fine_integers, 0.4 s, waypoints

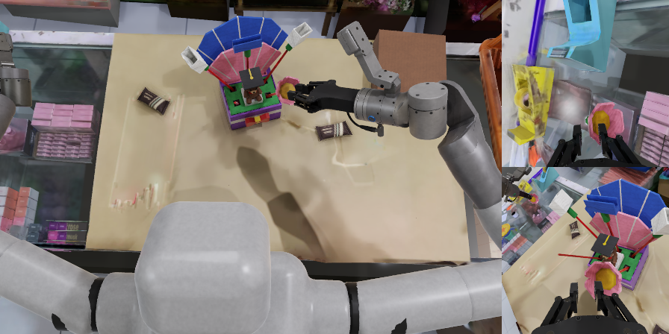R 404 -121 275, 39 77 -50, 72 -59 -36, 21. L 502 623 58, 32 63 -71, 26 -77 -58, 22. Camera 2 -45 1040, 31 1 -95, 2 -100 -1
40418,-12096,27472,-21199,-7501,-9345,2062,50162,62303,5764,-24117,-1848,-5156,2195

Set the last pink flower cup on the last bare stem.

40413,-12096,27425,-21199,-7479,-9334,2144,50728,63322,4522,-24083,-1805,-5227,572
